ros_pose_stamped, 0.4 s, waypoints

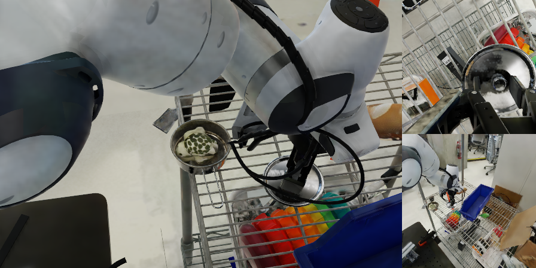R 612 325 22, -10 3 -99, 44 90 -2, 40. Camera 414 -186 829, 6 60 -80, 99 -10 0
pose: {position: {x: 0.6122, y: 0.3253, z: 0.0225}, orientation: {x: -0.228, y: -0.972, z: -0.001, w: 0.053}}
gripper: {position: 0.0402}

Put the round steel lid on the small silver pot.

pose: {position: {x: 0.6145, y: 0.3296, z: 0.0202}, orientation: {x: -0.216, y: -0.975, z: -0.010, w: 0.052}}
gripper: {position: 0.0403}
